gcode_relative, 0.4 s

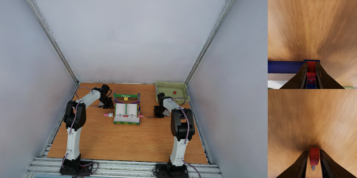R 375 -236 15, -1 19 -98, -99 -11 -1, 22. L 433 140 34, -1 -37 -93, 100 -3 0, 13. Camera -51 -64 895, 63 2 -77, 3 -100 0

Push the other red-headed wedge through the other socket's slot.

T1 G91 G1 X-0.4 Y0.0 Z22.0 A0.0 B0.0 C-0.3 S0.0
T2 G91 G1 X0.0 Y0.0 Z0.0 A0.0 B0.0 C0.0 S0.0
